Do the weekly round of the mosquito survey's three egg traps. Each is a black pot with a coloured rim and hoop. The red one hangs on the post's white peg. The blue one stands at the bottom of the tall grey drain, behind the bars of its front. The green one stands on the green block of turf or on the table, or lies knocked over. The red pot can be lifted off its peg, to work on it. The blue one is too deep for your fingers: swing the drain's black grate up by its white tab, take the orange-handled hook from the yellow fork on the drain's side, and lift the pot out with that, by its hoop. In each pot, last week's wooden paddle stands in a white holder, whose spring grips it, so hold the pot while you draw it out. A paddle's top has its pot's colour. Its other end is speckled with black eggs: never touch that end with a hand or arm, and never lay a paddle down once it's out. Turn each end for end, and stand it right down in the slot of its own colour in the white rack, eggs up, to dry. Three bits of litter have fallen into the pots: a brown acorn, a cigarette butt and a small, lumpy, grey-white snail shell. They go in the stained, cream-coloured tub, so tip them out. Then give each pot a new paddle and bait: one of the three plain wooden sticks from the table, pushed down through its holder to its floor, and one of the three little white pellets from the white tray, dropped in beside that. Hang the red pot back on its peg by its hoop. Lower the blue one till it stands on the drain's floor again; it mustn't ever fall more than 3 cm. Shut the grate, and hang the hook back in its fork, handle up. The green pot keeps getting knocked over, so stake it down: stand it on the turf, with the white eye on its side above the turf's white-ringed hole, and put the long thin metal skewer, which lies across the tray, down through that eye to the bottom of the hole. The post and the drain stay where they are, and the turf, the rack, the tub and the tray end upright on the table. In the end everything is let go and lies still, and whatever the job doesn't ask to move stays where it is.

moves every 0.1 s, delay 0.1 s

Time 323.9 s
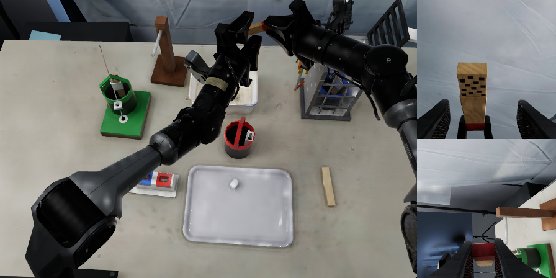C564 R528632374432526568532595496018 L521630375547485587469405501058

L501505502
L500503502
L500502502
L500503501
L501503501
L501503501
L501502501
L501503501
L501503501
L500503501
L501503501
L500505502499499502500
L500507503498499502500
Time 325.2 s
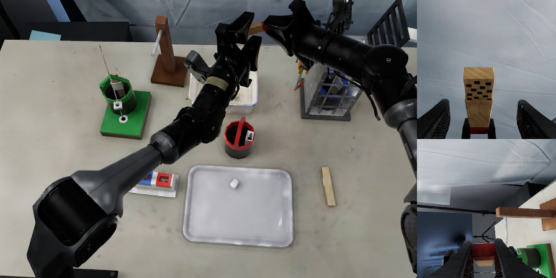C564 R528632374432526568532595496018 L521631375547486587469405501058

L500507503
L500506502
L500504502
L500504502
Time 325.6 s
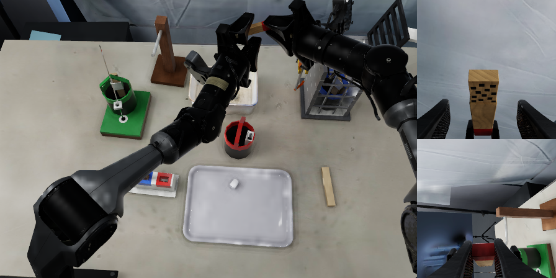C564 R528632374432526568532595496018 L521632376547487587471404502058

L500504502
L500503502
L500503502
L500503502
L500503502
L500504502
L500503501
L500503501
L499502501
